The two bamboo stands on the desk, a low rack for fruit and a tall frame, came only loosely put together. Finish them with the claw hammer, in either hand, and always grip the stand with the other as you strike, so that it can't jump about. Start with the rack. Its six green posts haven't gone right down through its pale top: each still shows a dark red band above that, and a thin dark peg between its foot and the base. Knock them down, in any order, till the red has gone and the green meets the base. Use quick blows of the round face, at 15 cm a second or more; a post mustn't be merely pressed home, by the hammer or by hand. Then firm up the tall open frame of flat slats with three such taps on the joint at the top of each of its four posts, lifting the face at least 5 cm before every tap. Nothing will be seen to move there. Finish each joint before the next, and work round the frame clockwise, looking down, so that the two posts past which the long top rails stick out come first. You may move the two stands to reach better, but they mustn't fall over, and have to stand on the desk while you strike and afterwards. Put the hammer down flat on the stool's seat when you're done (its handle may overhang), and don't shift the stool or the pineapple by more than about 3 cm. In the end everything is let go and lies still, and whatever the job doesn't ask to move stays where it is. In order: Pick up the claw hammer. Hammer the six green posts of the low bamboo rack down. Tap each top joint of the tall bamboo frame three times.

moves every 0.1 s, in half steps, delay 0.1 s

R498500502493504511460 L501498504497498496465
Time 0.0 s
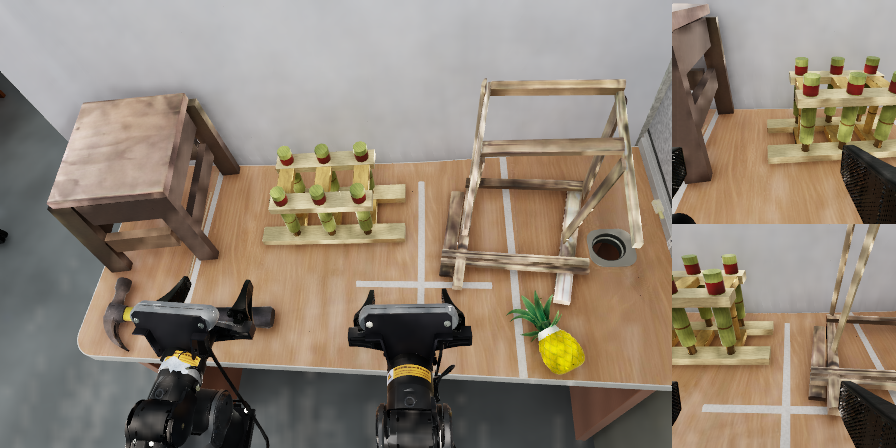C557 R487683325503537593600504495100 L414676334515523596599499485100

R497500504487508522460 L503498510497498490465
R493500511475516542470 L503496520493494481478
R492496517467524557489 L502488528492490473495
R489496524462532564500 L495486535493484467500
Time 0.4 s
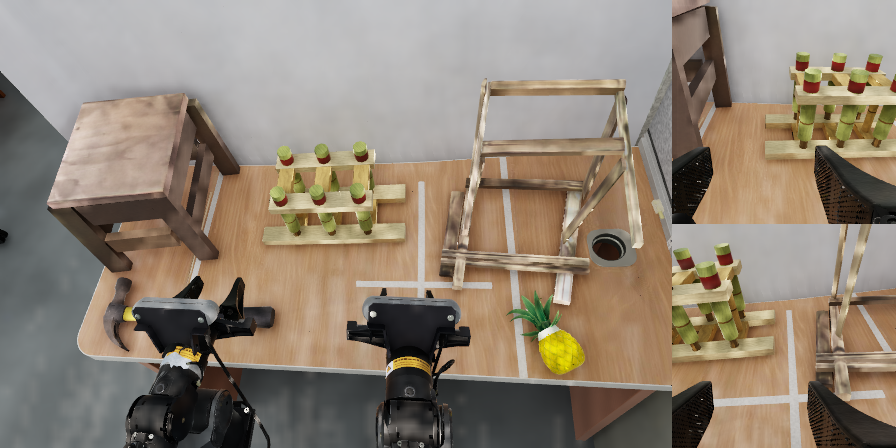C557 R486684325502546589598517490058 L415677335515527595599494487065

R488498528460536566500 L489482540495480464500
R488502532458542562500 L482480543497476464500
R490506534457544556500 L474482544497472464500
R493508537456548550500 L466486545495468466500
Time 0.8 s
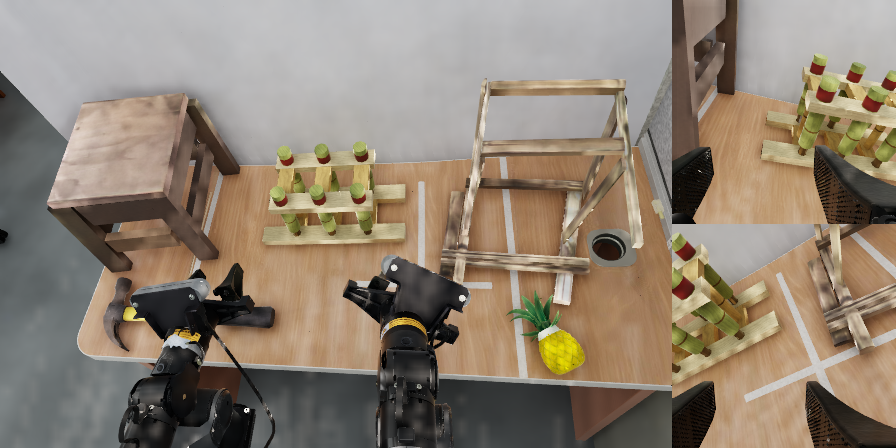C557 R484684330498565576582545464057 L413678340510531594597476497065

R493510541456548548500 L459492544496464468500
R494510547456552546500 L451500541494460473500
R493512549457554542500 L445508540495458476500
R497514555457560538500 L438518533492454483500
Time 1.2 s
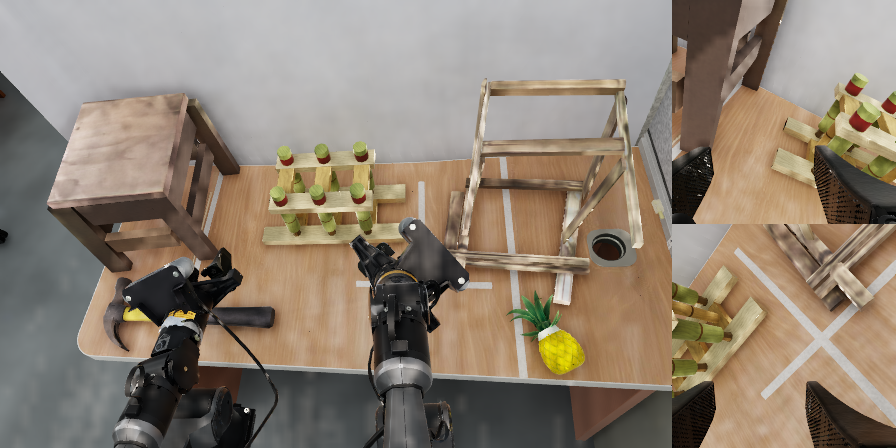C557 R483685337497581558554550433057 L407680346498537593591461517065

R500516561456562534500 L439518528492456487500
R502512542471542522500 L450514519491462495500
R504518546468542516500 L444528507484458502500
R506518558464548517500 L431544499477452507500
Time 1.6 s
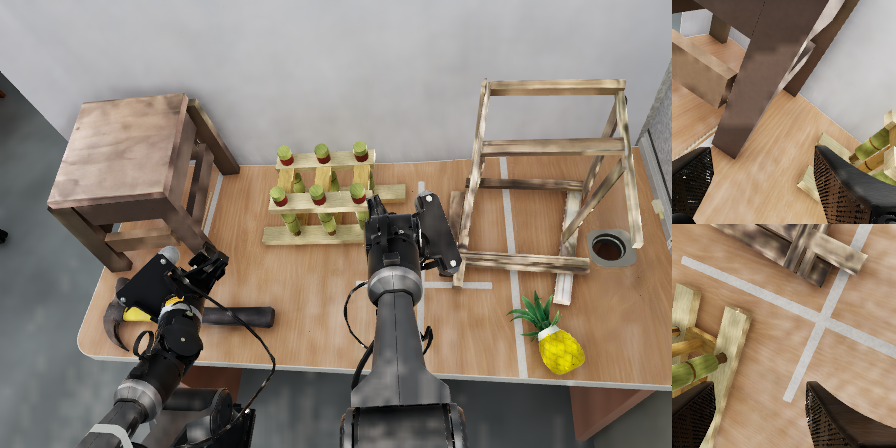C557 R483688345496592540522540411057 L398685350481544588581456539065

R508530578458554518500 L421562482466446515500
R509542585456552518500 L417568471462444517500
R511566585454534516500 L425570454455446524500
R509582582454520516500 L434570442453446526500
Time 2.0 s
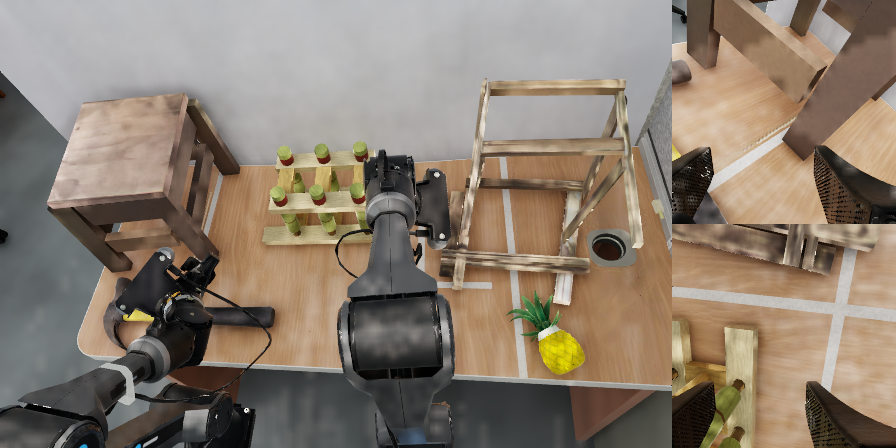C557 R484694359496598520494520402057 L386696346454557568568473568065

R506584560464502515500 L454554446461458523500
R506576542471492512500 L468538454468468518500
R503546520483492508500 L483518476483482510500
R503522508490496503500 L493506491493490505500
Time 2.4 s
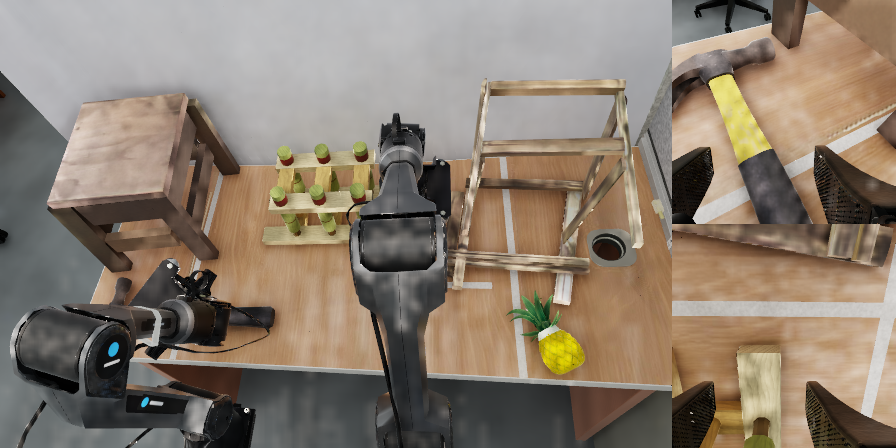C557 R485707369489599502490501400057 L378706336435564541552498585065

R502504500
L501496504
L501496504
R502502498 L499496504
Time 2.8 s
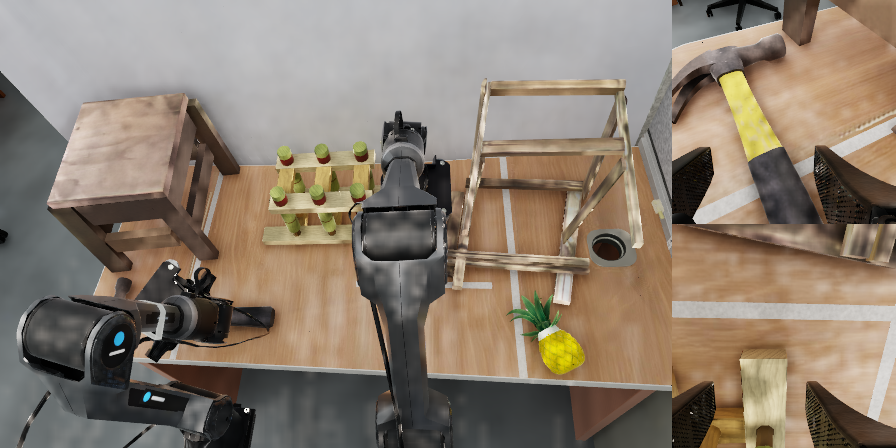C557 R485708370488599500491499400057 L378706336433564539550500586065

R502502498
hold
hold
hold
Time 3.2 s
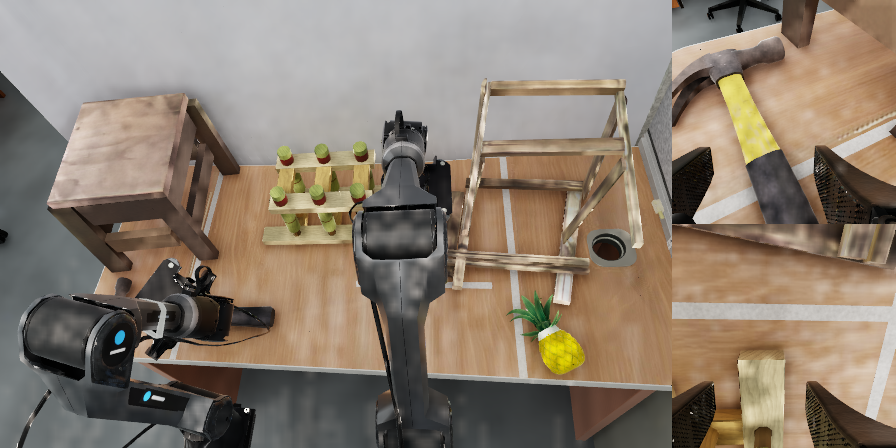C557 R485709370488599499491497400057 L378706336433563539550501586065

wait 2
R500512500500500502500 L498520502500488498500
R500524502 L497538504500474498500
R502532502 L494552503502466498500
R502538502503500504500 L492556501504462499500
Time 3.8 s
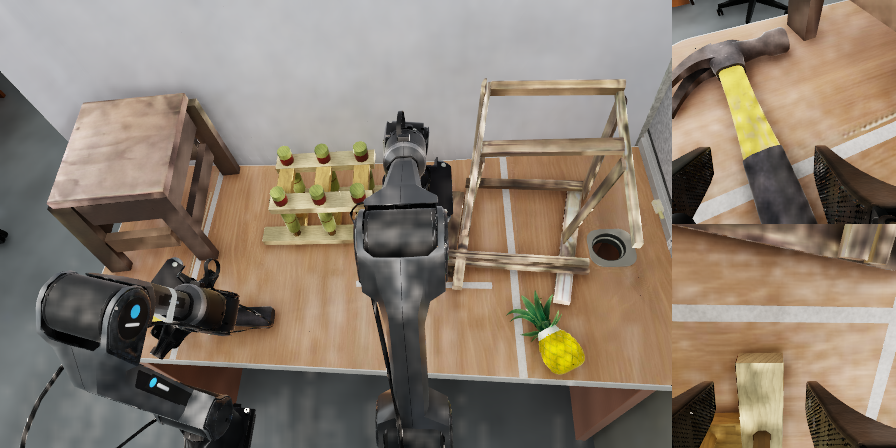C557 R485710370487599497491496400057 L378710337430564532545503589065

R500534500 L492546497504468499500
R500530500 L494534497506476501500
R500520500 L495520495504484501500
R500512500 L495512495504490501500
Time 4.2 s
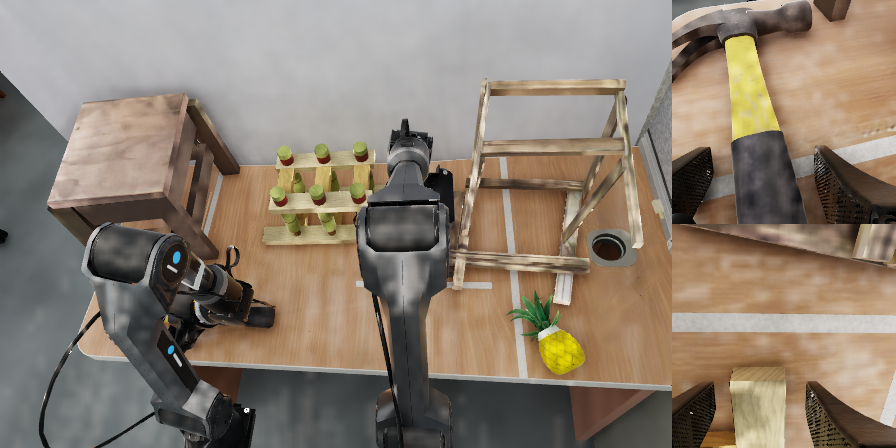C557 R485715370486599498491497400057 L377717337426563522530502595065

R500506500 L497508496502494500460
R500506500 L499508494500496498460
R500506500 L501508494499498496460
R500506500 L503508492494504497466
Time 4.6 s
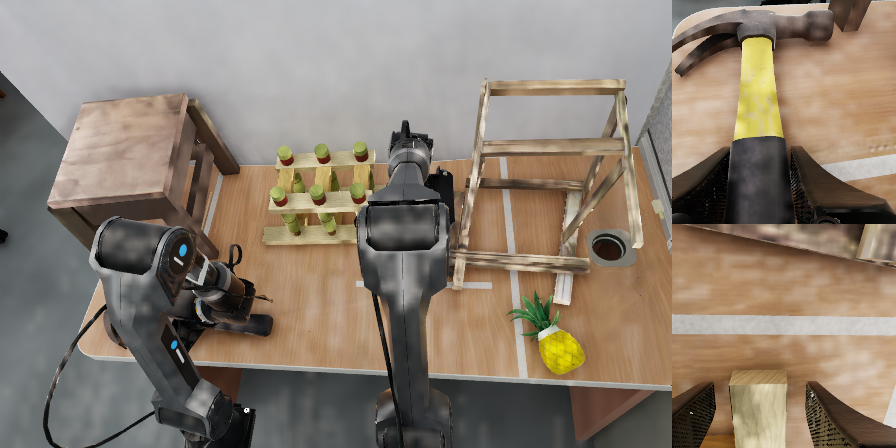C557 R485715370486599498491497400057 L376717336423561520524499597034

R500504500 L506506497496506497469
L506508497496506497469
L506506499496504497469
L503494496496510497490
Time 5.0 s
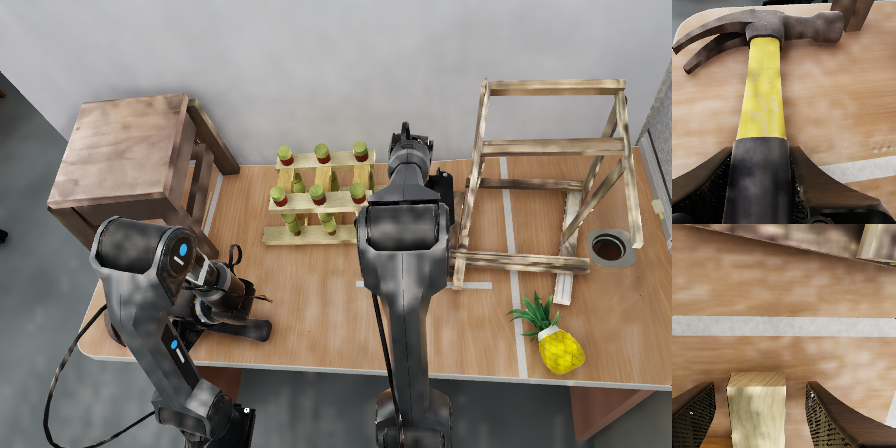C557 R485716370486599499491497400057 L376717336423561519524499597032

L503482494496514497490
R500500500500500500460 L496454484500522498490
R500500500500500500460 L487428478506524501490
R500500500500500500460 L466398474527514506490
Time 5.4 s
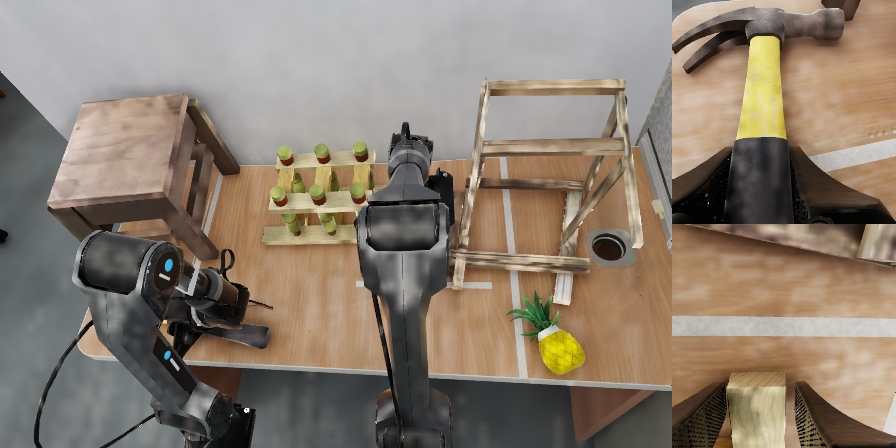C557 R485716370486599499491498400038 L378715334429566525533500595032

R500500500500500500467 L448378477548500512490
R500502500500500500467 L436358492575486514490
R500504500500500500467 L432342505591478516490
R500504498 L446322532596490521490
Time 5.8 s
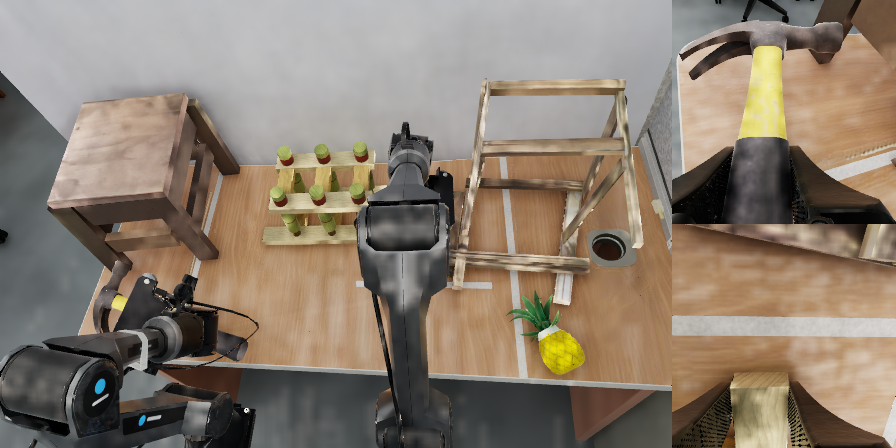C557 R485716370486599499491498400034 L374701332433561543537477590032

R500504498 L463308551596502525490
R500504498 L497304569583526533490
R500504498 L529302581574544540490
L570314587555562547490
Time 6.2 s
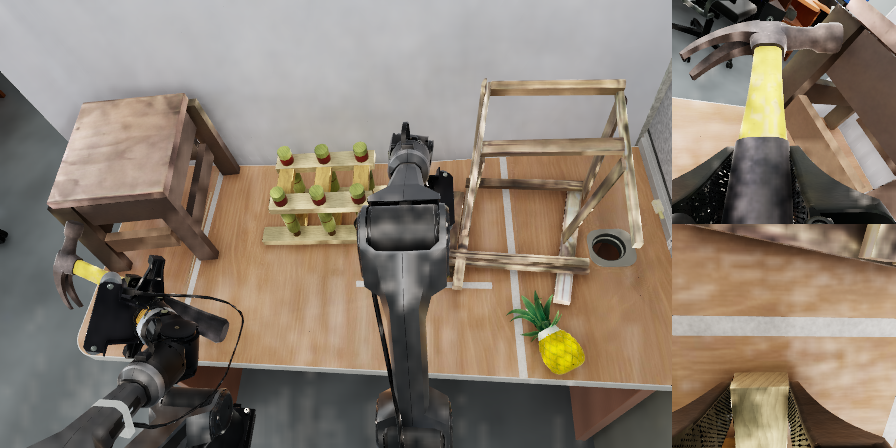C557 R485716370486599499491498400034 L372680339434533568545445570032

L601322589543574551490
L633340587527584563490
L643360572517584564490
L644396549503578566490
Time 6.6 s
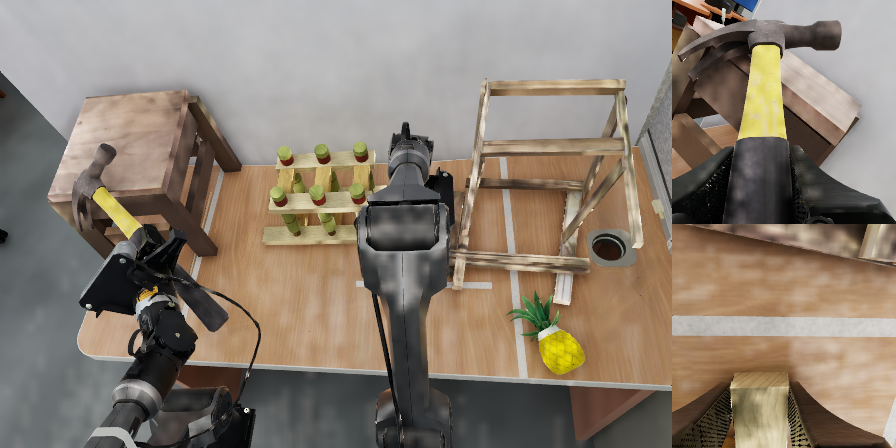C557 R485716370486599499491498400034 L388663353465512593579451536032

L642416533498574563490
L627436515495566565490
L611440503497562567490
L588442492499554571490
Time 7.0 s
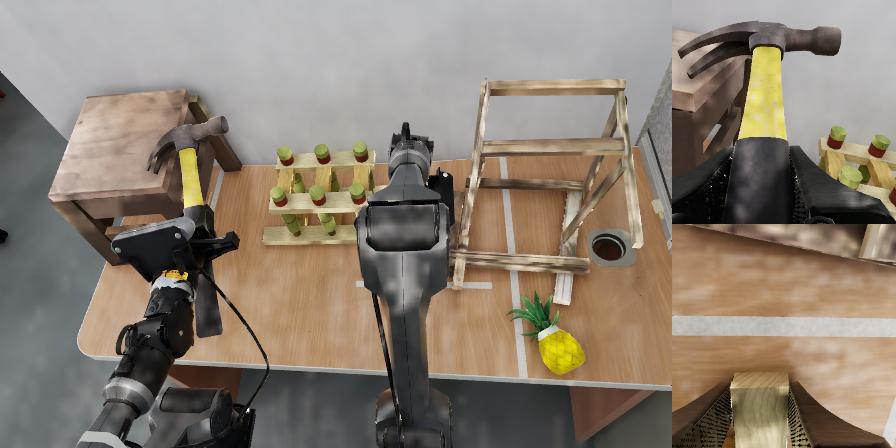C557 R485716370486599499491498400034 L411662358504523597599488498032

L573440488504550572490
L553426489516544577490
L541412492526542575490
L526402499538540574490
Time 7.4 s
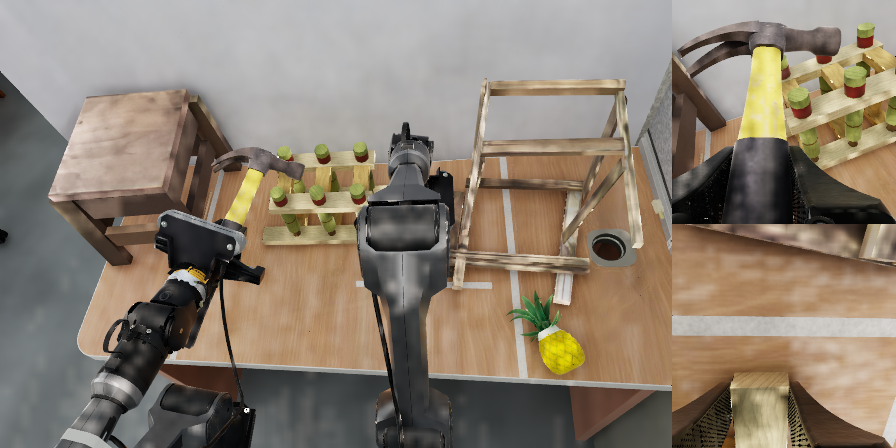C557 R485716370486599499491498400034 L422669353520547586588530463032

L521398507542522543490
L521402505542520539490
L521412505535512522490
L516412502545514534490
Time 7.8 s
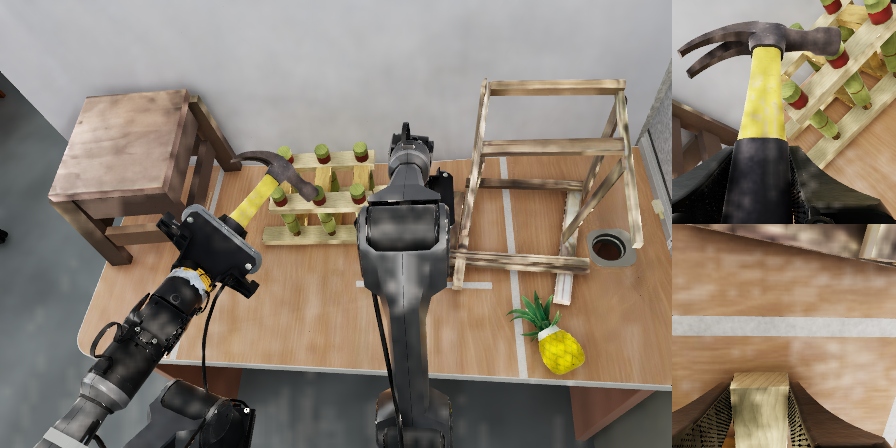C557 R485716370486599499491498400034 L423665352518548586565559453032

L510414499551518548490
L507414493560518555490
L505416489564518554490
L501422490557512535490
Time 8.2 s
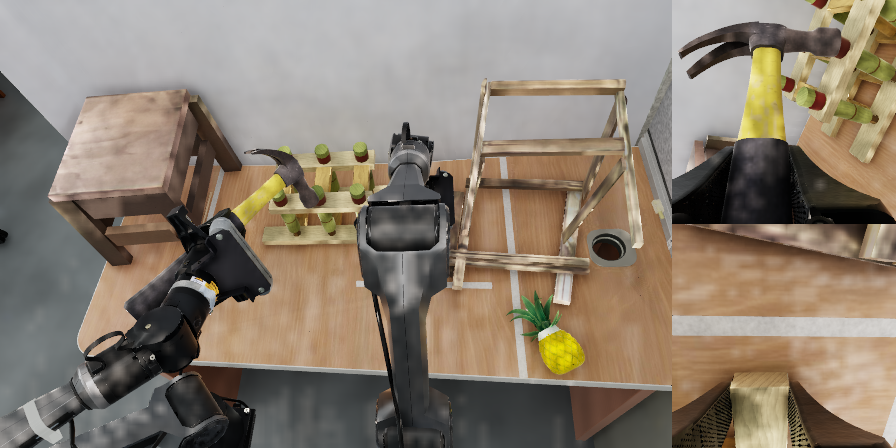C557 R485716370486599499491498400034 L426659350515535593527589462032

L497426492549508518490
L492436499534500499490
L490444501523498489490
L492450503514496482490
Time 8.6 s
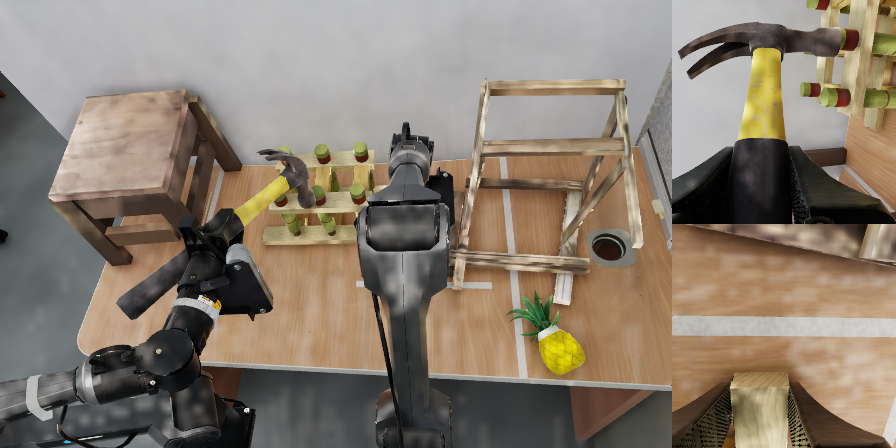C557 R485716370486599499491498400034 L427655349518520596505598479032

L494452503511496480490
L494454503511498480490
L494454503511498480490
L496460503509498481490
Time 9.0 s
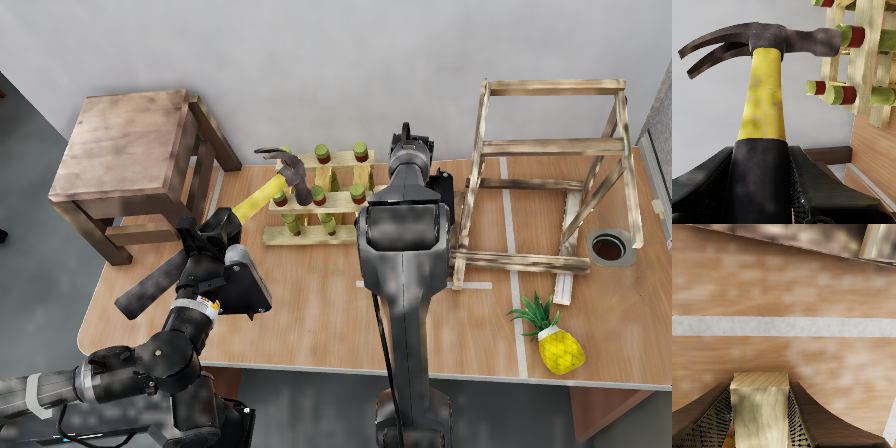C557 R485716370486599499491498400034 L426654349518517597505598481032

L498468502506498485490
L496482503503498492490
L498494502
hold
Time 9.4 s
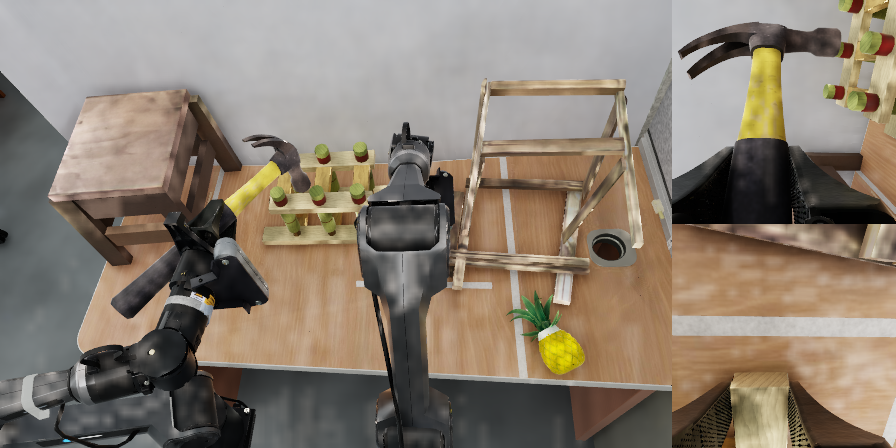C557 R485716370486599499491498400034 L426649349517513598513598485032

L504502499
L506502499
L504502499
hold
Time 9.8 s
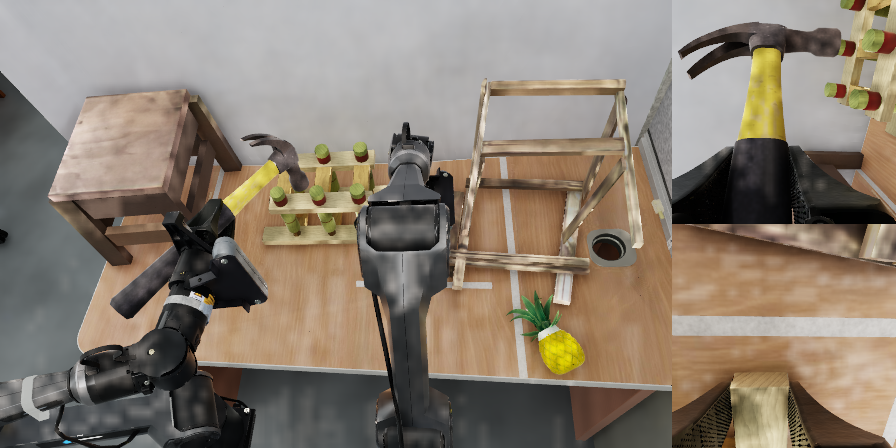C557 R485716370486599499491498400034 L426649349517513598513598485032

L504502499
hold
hold
hold
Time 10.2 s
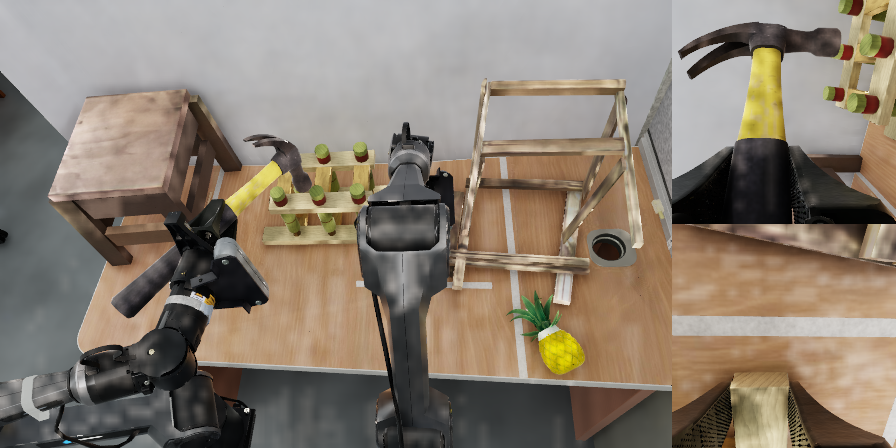C557 R485716370486599499491498400034 L426649349518513597513598485032

L516488516496492503490
L533478534495484505490
L564566544478486547490
L585664545464490590490
L539610519477496556490
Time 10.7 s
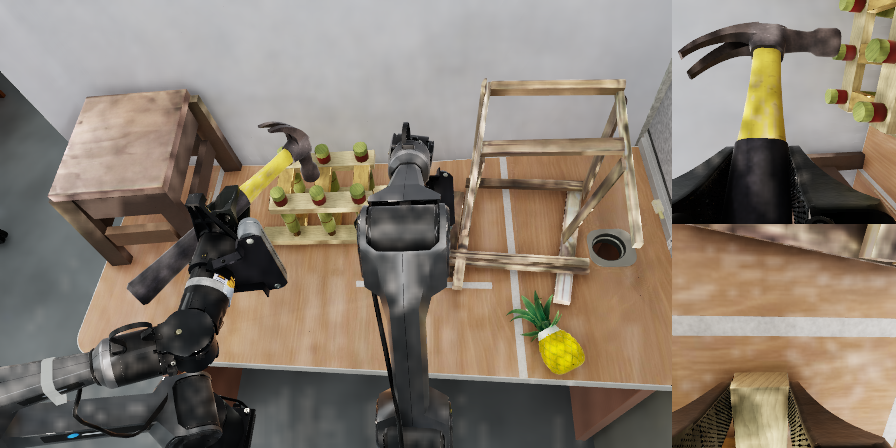C557 R485716370486599499491498400034 L434652354510520597501598480032

L481504492500498498490
L428444475511496460490
L402412475519488445490
L380436480519476459490
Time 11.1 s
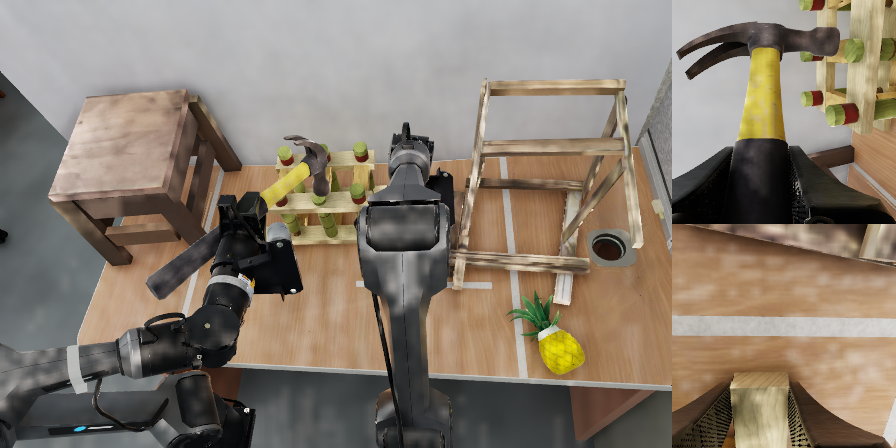C557 R485716370486599499491498400034 L434653354511521597499598479032

L366476482513468478490
L436586507483474539490
L512678531454482591490
L522626517466494561490
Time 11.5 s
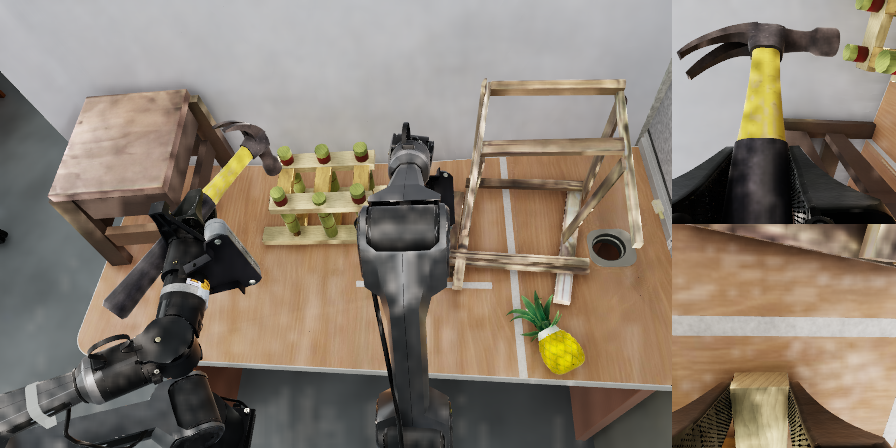C557 R485716370486599499491498400034 L419650354498516599507599485032

L492534489493502507490
L464448485514496466490
L459404495522488451490
L488412544514474468490
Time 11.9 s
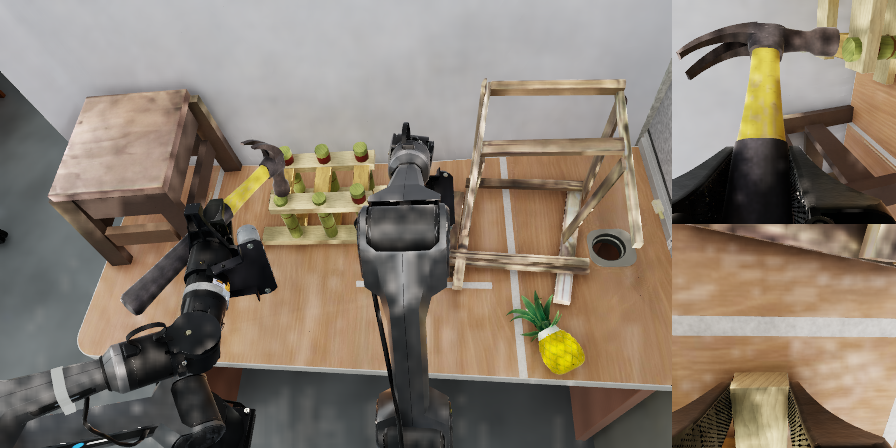C557 R485716370486599499491498400034 L421655355496520598499598480032

L517438584502462486490
L529476595494464497490
L532500587492472499490
L540604571471482528490
